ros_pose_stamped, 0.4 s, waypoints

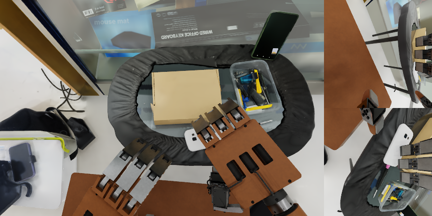R 354 -167 35, -1 -22 -97, -96 29 -6, 70, tips -132 -44 138, -171 -124 129, -148 -154 131, -124 -180 117. L 229 20 -16, 14 -25 -96, 96 26 8, 121, tips -132 38 143, -216 178 107, -191 209 105, -161 232 94. Camera 274 -41 565, 36 6 -93, 8 -100 -4
right_pose: {position: {x: 0.3544, y: -0.1670, z: 0.0347}, orientation: {x: 0.591, y: -0.799, z: 0.088, w: 0.071}}
right_gripper: {position: 0.0698}
right_thumb: {thumb_x: -0.1321, thumb_y: -0.0443, thumb_z: 0.1383}
right_index: {index_x: -0.1712, index_y: -0.1240, index_z: 0.1294}
right_middle: {middle_x: -0.1476, middle_y: -0.1536, middle_z: 0.1306}
right_ring: {ring_x: -0.1241, ring_y: -0.1798, ring_z: 0.1172}
left_pose: {position: {x: 0.2287, y: 0.0198, z: -0.0164}, orientation: {x: 0.607, y: 0.782, z: -0.054, w: 0.133}}
left_gripper: {position: 0.1210}
left_thumb: {thumb_x: -0.1318, thumb_y: 0.0376, thumb_z: 0.1431}
left_index: {index_x: -0.2160, index_y: 0.1776, index_z: 0.1070}
left_middle: {middle_x: -0.1914, middle_y: 0.2088, middle_z: 0.1053}
left_ring: {ring_x: -0.1607, ring_y: 0.2322, ring_z: 0.0943}

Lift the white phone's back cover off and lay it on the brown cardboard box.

right_pose: {position: {x: 0.3523, y: -0.1665, z: 0.0318}, orientation: {x: 0.592, y: -0.798, z: 0.089, w: 0.073}}
right_gripper: {position: 0.0688}
right_thumb: {thumb_x: -0.1319, thumb_y: -0.0436, thumb_z: 0.1389}
right_index: {index_x: -0.1715, index_y: -0.1239, index_z: 0.1279}
right_middle: {middle_x: -0.1482, middle_y: -0.1541, middle_z: 0.1305}
right_ring: {ring_x: -0.1246, ring_y: -0.1802, ring_z: 0.1170}
left_pose: {position: {x: 0.2287, y: 0.0197, z: -0.0162}, orientation: {x: 0.607, y: 0.782, z: -0.054, w: 0.133}}
left_thumb: {thumb_x: -0.1315, thumb_y: 0.0376, thumb_z: 0.1432}
left_index: {index_x: -0.2158, index_y: 0.1774, index_z: 0.1072}
left_middle: {middle_x: -0.1910, middle_y: 0.2085, middle_z: 0.1057}
left_ring: {ring_x: -0.1605, ring_y: 0.2320, ring_z: 0.0945}
